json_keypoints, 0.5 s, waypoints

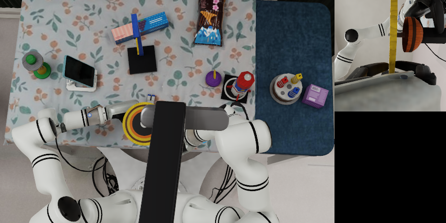R 235 39 188, -1 100 0, 1 0 -100, 6, tips -4 87 126, -2 118 132, -12 91 82, -30 90 78, -49 95 76. L 276 64 111, -70 -71 0, 71 -70 0, 19, tips 15 76 132, 18 119 138, 22 87 83, 39 88 76, 57 95 71. Camera 70 -19 1449, 20 1 -98, 5 -100 0
{"right": {"points": [236.3, -80.7, 187.4, 235.3, 39.2, 200.7, 235.6, 39.3, 174.3], "thumb": [-3.9, 86.8, 125.8], "index": [-1.5, 118.5, 132.0], "middle": [-11.7, 90.8, 82.0], "ring": [-29.8, 90.2, 78.1], "little": [-49.0, 95.4, 76.0]}, "left": {"points": [360.0, 149.9, 111.4, 289.7, 50.7, 111.2, 261.9, 78.0, 111.2], "thumb": [15.3, 75.9, 132.0], "index": [18.0, 119.2, 138.5], "middle": [21.6, 87.0, 83.3], "ring": [38.6, 88.2, 76.2], "little": [56.6, 94.5, 71.1]}}

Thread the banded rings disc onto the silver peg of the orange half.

{"right": {"points": [236.3, -80.7, 173.6, 235.3, 39.3, 183.5, 235.5, 39.3, 163.5], "thumb": [-3.9, 86.7, 125.8], "index": [-1.5, 118.3, 131.9]}, "left": {"points": [360.7, 150.5, 111.4, 283.4, 58.2, 111.3, 269.2, 72.2, 111.3], "thumb": [15.3, 75.4, 132.1], "index": [18.0, 118.8, 138.3], "middle": [21.5, 87.0, 83.2]}}
